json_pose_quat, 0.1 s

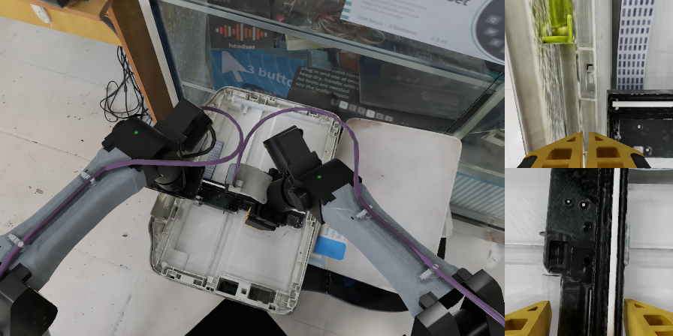R 302 -62 123, 12 50 -86, 97 -26 -2, 44. L 340 78 139, 17 -4 -98, -33 -94 -1, 0. Camera 55 -46 866, 40 -2 -92, -1 -100 1
{"right": {"position": [0.302, -0.062, 0.123], "rotation": [0.170, -0.766, -0.584, -0.206], "gripper": 0.044}, "left": {"position": [0.340, 0.078, 0.139], "rotation": [0.007, 0.982, -0.166, 0.088], "gripper": 0.000}}

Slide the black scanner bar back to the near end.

{"right": {"position": [0.262, -0.054, 0.127], "rotation": [0.169, -0.778, -0.571, -0.202], "gripper": 0.043}, "left": {"position": [0.339, 0.078, 0.131], "rotation": [0.008, 0.982, -0.166, 0.089]}}
